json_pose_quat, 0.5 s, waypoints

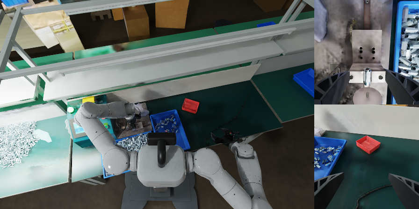R 262 -407 221, 76 33 -56, 39 -92 -1, 80. L 374 228 95, 0 -1 -100, -96 -27 1, 65. Camera -166 8 1314, 52 2 -85, 1 -100 -1
{"right": {"position": [0.262, -0.407, 0.221], "rotation": [0.097, -0.867, -0.175, -0.457], "gripper": 0.080}, "left": {"position": [0.374, 0.228, 0.095], "rotation": [0.006, 0.796, -0.605, 0.003], "gripper": 0.065}}

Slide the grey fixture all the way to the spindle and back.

{"left": {"position": [0.372, 0.243, 0.095], "rotation": [0.001, 0.795, -0.606, 0.001], "gripper": 0.050}}
